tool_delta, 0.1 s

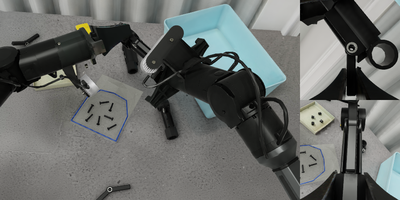R 70 462 354, -40 63 67, 62 -35 70, 30. L -13 413 390, 89 -7 45, -30 66 69, 9. Camera 714, 9 86 51, 99 -11 0

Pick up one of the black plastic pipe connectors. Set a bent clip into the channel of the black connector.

R500500500500500500470 L500500500500500500512
